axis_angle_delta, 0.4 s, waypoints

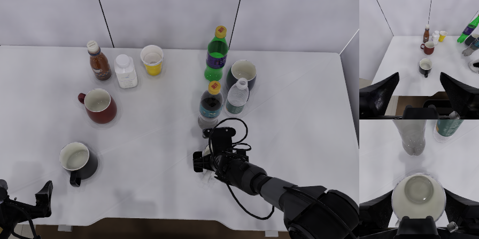R 294 -126 53, 39 3 -92, 10 -100 0, 90. L 153 306 253, 76 1 -65, 2 -100 0, 99. Camera 17 -29 947, 40 1 -92, 4 -100 0

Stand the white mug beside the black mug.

right position: -0.1 0.0 4.5; rotation: 0.60 -0.03 -0.80 0.4; gripper: 5.0
left position: 0.0 0.0 0.0; rotation: -0.65 -0.39 -0.65 0.1; gripper: 10.0
